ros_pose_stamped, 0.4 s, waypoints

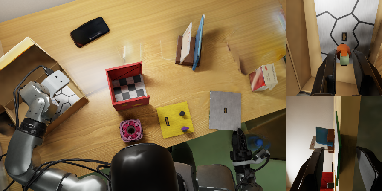R 104 -314 1, 100 -9 -1, -1 0 -100, 38. L 293 276 78, 10 4 -99, -79 -60 -10, 17. Camera 97 10 942, 19 -3 -98, -15 -99 0
right_pose: {position: {x: 0.1041, y: -0.3143, z: 0.0009}, orientation: {x: -0.480, y: 0.526, z: -0.517, w: 0.474}}
right_gripper: {position: 0.0384}
left_pose: {position: {x: 0.2928, y: 0.2760, z: 0.0778}, orientation: {x: -0.894, y: 0.444, z: -0.038, w: 0.039}}
left_gripper: {position: 0.0173}

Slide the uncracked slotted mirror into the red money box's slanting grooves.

right_pose: {position: {x: 0.1078, y: -0.3151, z: 0.0021}, orientation: {x: -0.479, y: 0.525, z: -0.519, w: 0.475}}
right_gripper: {position: 0.0000}
left_pose: {position: {x: 0.2928, y: 0.2759, z: 0.0777}, orientation: {x: -0.894, y: 0.444, z: -0.039, w: 0.041}}
left_gripper: {position: 0.0000}
